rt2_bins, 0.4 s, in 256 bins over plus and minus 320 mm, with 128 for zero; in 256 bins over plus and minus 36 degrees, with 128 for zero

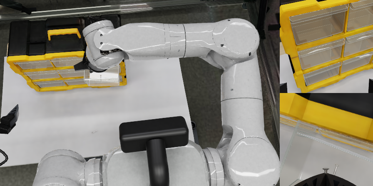R 363 135 301, 23 20 -95, 29 -95 -13, 1. L 258 418 330, 76 -30 -58, -37 -93 0, 80. Camera -34 34 1136, 34 -3 -94, -10 -99 0

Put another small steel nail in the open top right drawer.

0 130 129 119 134 149 82 255 128 128 128 128 128 128 0
